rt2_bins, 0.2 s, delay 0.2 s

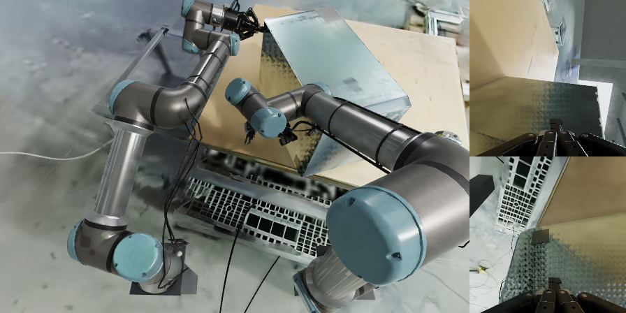R 405 -142 180, 5 -64 -77, 100 7 0, 0. L 858 -43 283, 2 -95 -31, 10 -31 95, 0. Camera -119 48 933, 51 1 -86, 2 -100 0

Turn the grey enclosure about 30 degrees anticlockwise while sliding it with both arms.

0 128 127 127 128 128 128 255 128 126 128 128 128 128 255
